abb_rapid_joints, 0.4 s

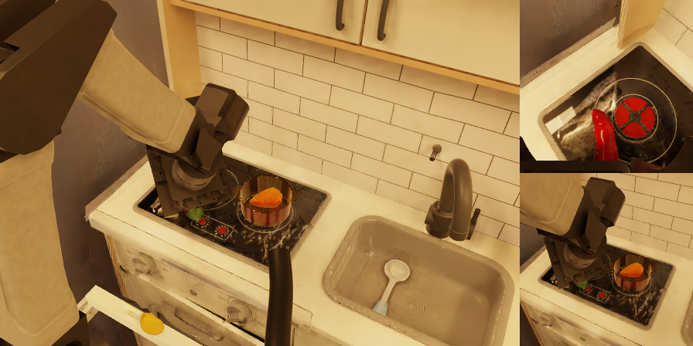R joints 1 101 46 -7 -29 -43, 341 62 88, 40 49 -78, 78 -63 0, 55. Camera -87 -303 667, 64 37 -67, 50 -87 0
MoveAbsJ [1.2,100.9,46.1,-7.4,-28.8,-42.6], vmax, fine, tool0;
g_MoveTo 55.1;

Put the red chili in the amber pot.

MoveAbsJ [1.3,100.9,45.7,-7.2,-27.9,-42.3], vmax, fine, tool0;
